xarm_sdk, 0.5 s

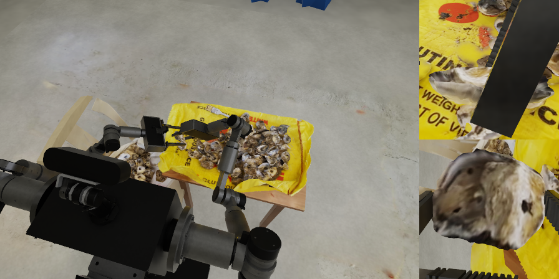R 452 11 131, 0 76 -65, 35 -61 -71, 65. L 457 9 129, 44 -75 -50, -86 -50 0, 88. Camera -84 -272 1069, 51 13 -85, 25 -97 0
right.set_servo_cartesian([451.5, 10.6, 131.2, -132.5, -15.2, 13.8])
right.set_gripper_position(601)
left.set_servo_cartesian([457.1, 9.1, 129.3, -180.0, -59.7, -59.7])
left.set_gripper_position(814)

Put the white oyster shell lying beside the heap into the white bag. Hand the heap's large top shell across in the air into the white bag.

right.set_servo_cartesian([451.5, 10.5, 131.1, -132.6, -15.2, 13.8])
right.set_gripper_position(227)
left.set_servo_cartesian([456.9, 9.4, 129.3, -179.8, -59.9, -59.9])
left.set_gripper_position(333)
